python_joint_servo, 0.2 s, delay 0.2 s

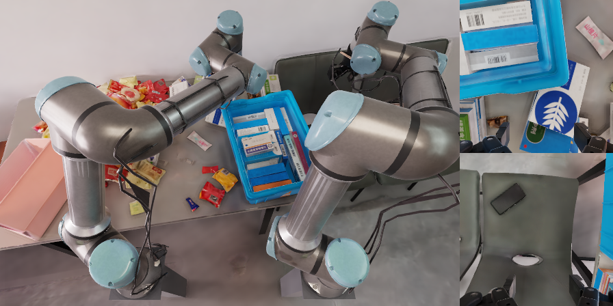R joints 66 -74 91 -116 -84 -36, 641 -417 223, 17 3 -98, -21 98 -1, 66. L joints 52 -63 79 -114 -83 -41, 653 -5 201, 19 2 -98, -6 100 0, 78. Camera -112 -16 993, 50 2 -87, 0 -100 -2
right.servo_j([1.148, -1.283, 1.591, -2.022, -1.473, -0.621])
right.gripper.move(0.066)
left.servo_j([0.901, -1.101, 1.387, -1.996, -1.446, -0.718])
left.gripper.move(0.078)

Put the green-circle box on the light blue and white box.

left.servo_j([0.963, -1.277, 1.613, -2.054, -1.455, -0.658])
